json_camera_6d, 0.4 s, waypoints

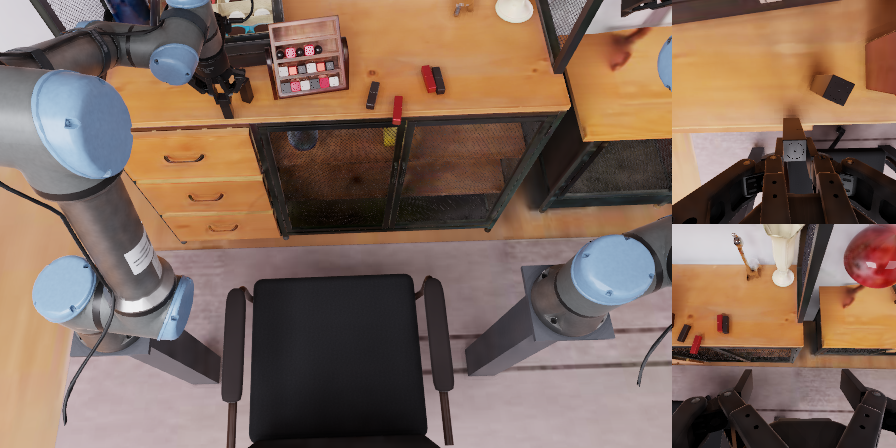R 518 -353 861, -1 -9 100, 100 -5 0, 87. L -264 -295 1224, 2 40 91, 100 -3 -1, 23. Camera 1078, -2 -40 -91
{"right": {"position": [0.518, -0.353, 0.861], "rotation": [-0.050, -0.995, -0.090, 0.999, -0.051, 0.003], "gripper": 0.087}, "left": {"position": [-0.264, -0.295, 1.224], "rotation": [-0.018, -0.914, 0.404, 1.000, -0.025, -0.014], "gripper": 0.023}}

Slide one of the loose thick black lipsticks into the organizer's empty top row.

{"right": {"position": [0.518, -0.353, 0.861], "rotation": [-0.050, -0.995, -0.090, 0.999, -0.051, 0.003], "gripper": 0.087}, "left": {"position": [-0.166, -0.335, 1.113], "rotation": [-0.087, -0.995, -0.038, 0.996, -0.088, 0.034], "gripper": 0.000}}
